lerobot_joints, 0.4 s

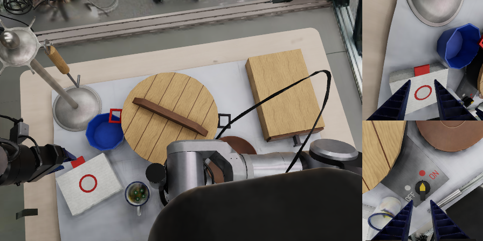R joints -42 -16 67 -105 -37 96 39, 183 18 102, 0 0 -100, -71 -70 0, 34. L joints -7 35 7 -93 55 87 72, 311 306 105, 15 -34 -93, 31 -88 37, 45. Camera 140 26 967, 26 -4 -96, -16 -99 0
{"right_j1.pos": -42.4, "right_j2.pos": -16.4, "right_j3.pos": 67.1, "right_j4.pos": -104.7, "right_j5.pos": -37.1, "right_j6.pos": 95.9, "right_j7.pos": 39.3, "right_grip.pos": 33, "left_j1.pos": -7.0, "left_j2.pos": 35.4, "left_j3.pos": 7.4, "left_j4.pos": -93.3, "left_j5.pos": 55.5, "left_j6.pos": 87.5, "left_j7.pos": 71.7, "left_grip.pos": 44}

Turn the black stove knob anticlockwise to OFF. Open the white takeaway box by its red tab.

{"right_j1.pos": -41.5, "right_j2.pos": -16.4, "right_j3.pos": 68.5, "right_j4.pos": -101.6, "right_j5.pos": -35.8, "right_j6.pos": 92.5, "right_j7.pos": 38.2, "right_grip.pos": 33, "left_j1.pos": -7.8, "left_j2.pos": 34.2, "left_j3.pos": 6.1, "left_j4.pos": -90.3, "left_j5.pos": 54.1, "left_j6.pos": 85.1, "left_j7.pos": 73.1, "left_grip.pos": 43}
